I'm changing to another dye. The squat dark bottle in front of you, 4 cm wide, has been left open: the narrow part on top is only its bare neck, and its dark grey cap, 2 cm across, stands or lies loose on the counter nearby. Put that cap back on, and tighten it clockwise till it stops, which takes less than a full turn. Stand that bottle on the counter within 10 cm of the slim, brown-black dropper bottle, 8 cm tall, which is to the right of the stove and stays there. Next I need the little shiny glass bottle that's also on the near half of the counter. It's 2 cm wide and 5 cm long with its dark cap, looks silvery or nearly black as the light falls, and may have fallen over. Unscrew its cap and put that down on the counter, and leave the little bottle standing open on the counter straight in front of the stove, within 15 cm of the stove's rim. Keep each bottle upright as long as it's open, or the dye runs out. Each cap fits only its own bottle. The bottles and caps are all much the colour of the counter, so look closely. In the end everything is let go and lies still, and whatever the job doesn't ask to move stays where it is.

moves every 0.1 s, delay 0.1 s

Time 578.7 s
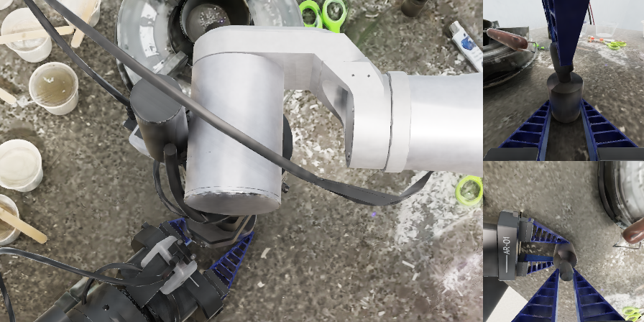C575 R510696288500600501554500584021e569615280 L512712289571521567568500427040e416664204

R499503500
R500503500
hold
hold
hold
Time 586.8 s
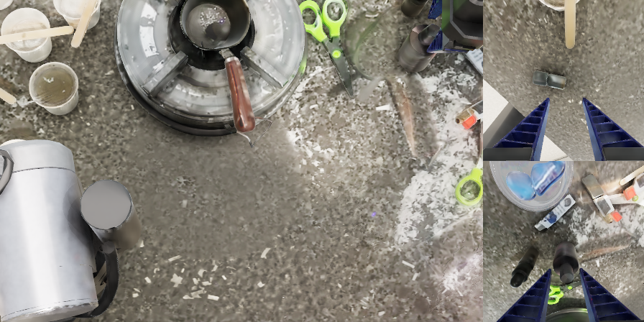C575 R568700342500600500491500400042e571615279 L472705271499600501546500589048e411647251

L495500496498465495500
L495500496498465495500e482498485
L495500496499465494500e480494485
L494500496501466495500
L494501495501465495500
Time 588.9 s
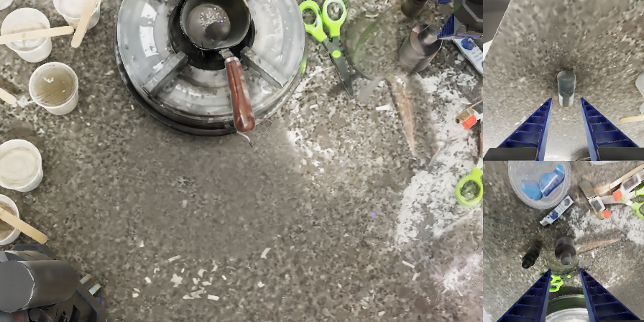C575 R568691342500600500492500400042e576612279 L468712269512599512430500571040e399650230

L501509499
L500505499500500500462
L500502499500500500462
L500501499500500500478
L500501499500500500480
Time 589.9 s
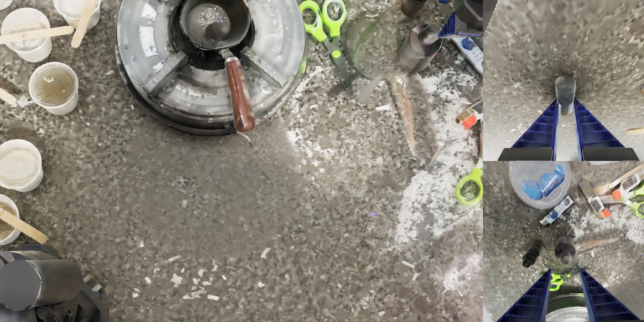C575 R568690342500600500491500400042e576611279 L469715269512599512430500571021e400651230

L500490499
L501480502501502500490
L500473503501503501490
L504476506499511502490e501485530
L507482507498520504490e505481539
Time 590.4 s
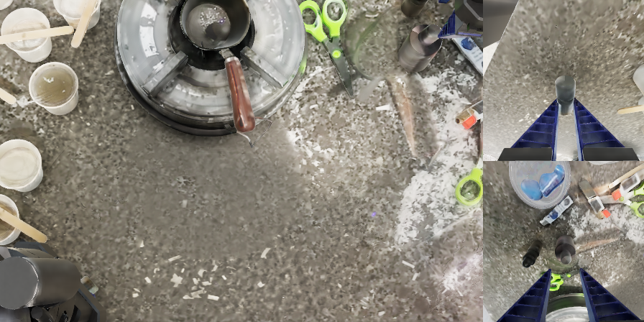C575 R568690342500600500491500400042e576611279 L469708268512599509433501575021e400649235

L508490511499528507490
L510496510498533508490
L512498510498534509490
L511498510499534510490e528479541
L511498510500535510490e528475539
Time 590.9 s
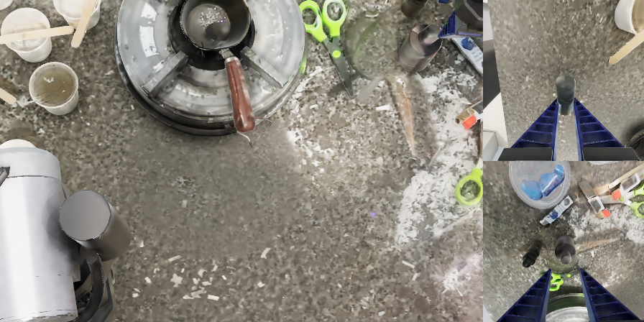C575 R568690342500600500491500400042e576611279 L474704271501600500484500599021e409642254

L511498512502535510490
L512498510503534509490
L511498509504535509490
L511498510505535509490e528476522
L512498510506535508490e527473521
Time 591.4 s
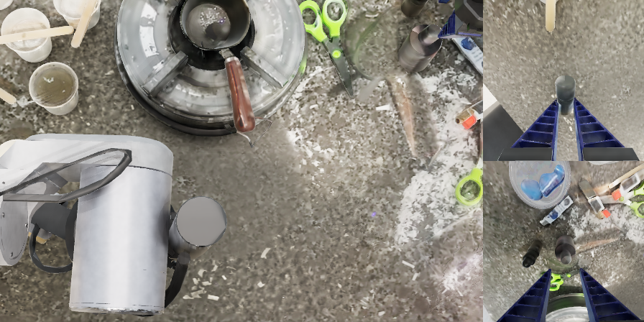C575 R568690342500600500491500400042e577611278 L480704276486599507548500588021e423633269

R499500499 L512497511508535507490
L512498510508535506490
R492500489 L513498508508535505490
R484500480 L513498508509535504490e512479509
R473500466 L514498507509536502490e507478508
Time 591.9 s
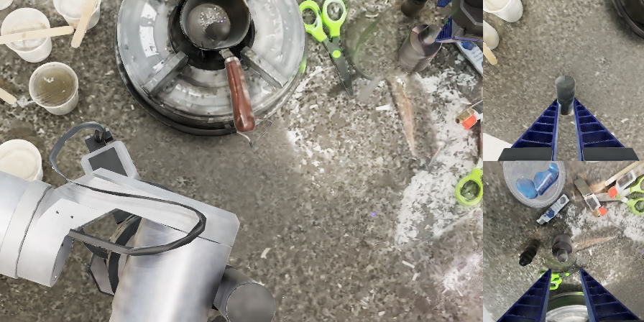C575 R566690340500600500490500401042e581612276 L487703281487594530592500540021e432624276

R464498456 L513497509510536502490
R461498451 L512497508510535501490
R460498450500498500500 L512498507509535499490
R461498450 L511499507510534497490
R461498450e507510491 L511499506510533496490e469499494
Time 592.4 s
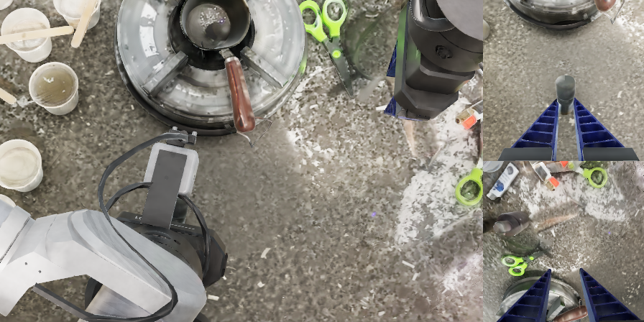C575 R550689317500600500489500401042e595615268 L494702286513587548597499474021e429617277

R460498453500499500500e500511496 L511502504515527493490e464517486
R457499455 L511506503519521487490
R452501465500499500505 L508512497520517484490
R447504473500499500505 L506513501523513481490e456550454
R445504482500499500506 L507515500522512478490e458554444
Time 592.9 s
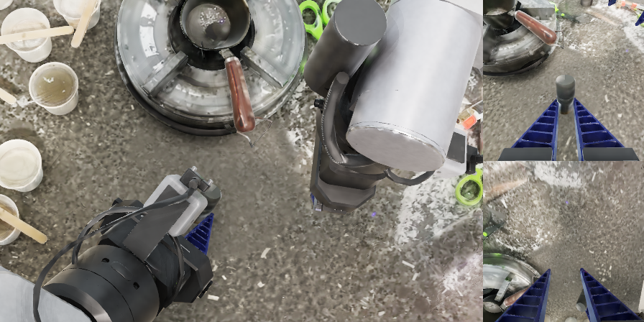C575 R528688295500600500487500401045e591620269 L502702290552559561576500435021e414626268

R447506486500500500500 L505516501523512476490e470551443
R458508492e466501516 L502515500519510482490e484539455
R468510495e473497512 L500516498514509487490e493531465
R481508498 L498514497507505494490e496519477
R488506499 L495508502
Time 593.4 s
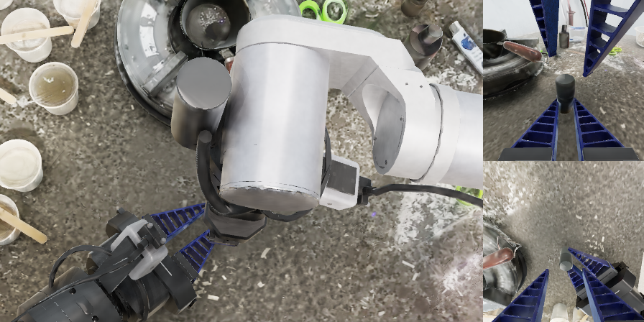C575 R506692289500600500487500401049e575623276 L506706290575521563565499424021e404644249

R495504500 L500498502
R498502499
hold
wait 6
R500503500
R501505500
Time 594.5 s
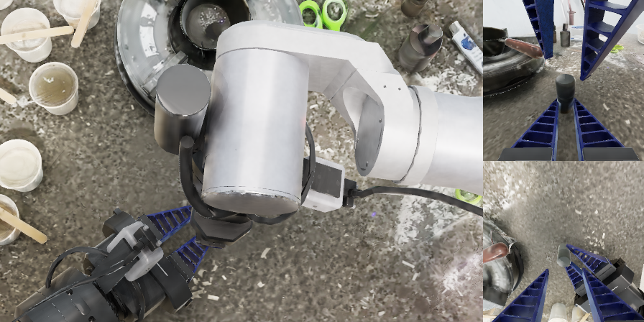C575 R504693289500600500487500401049e572623277 L505707290575521563565500424021e404645247

R501510500
R501514501 Le497503493
R501515500500500499490e500501500 Le496504491
R502514500500500499490e500501500
R502509501500500500492
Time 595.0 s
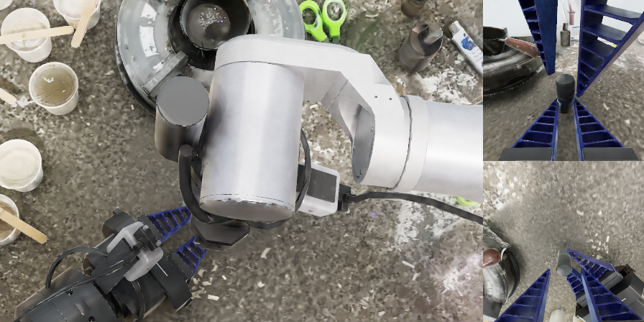C575 R504699289500600500487500401043e572625276 L505707290574521563565500424021e403646245

R501507500
R501503500500500500462
R501501500500500499463
R500500500499500500478
R500500500499500500478
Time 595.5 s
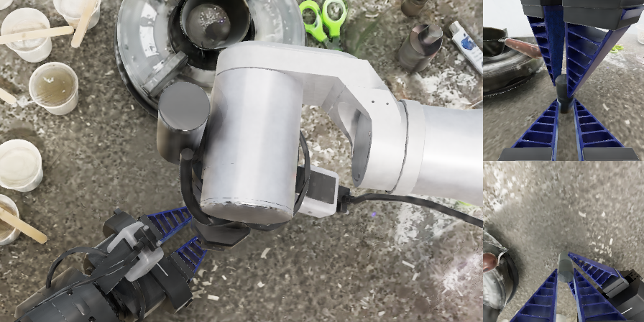C575 R504701290500600500487500401023e572626276 L505707290575521563565500424021e403646245

R501500500500500500478
hold
hold
R500500500500491500490
R500500500500482500490
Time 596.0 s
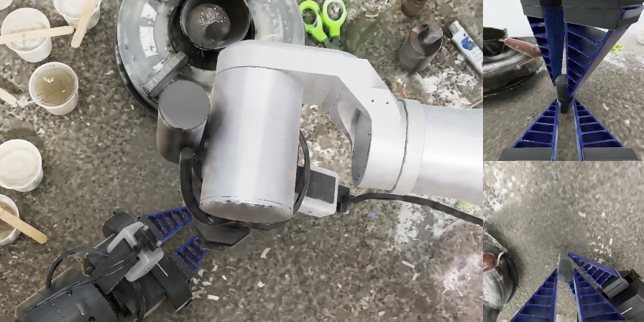C575 R504701290500600500490500400023e572625276 L505707290575521563565500424021e403646245

R500500500500469500490
R501500500500459500490
R501500500500457500490
R500501500500457499490e493500502 L500501501
R500501500500457499490e491502502 L500501500
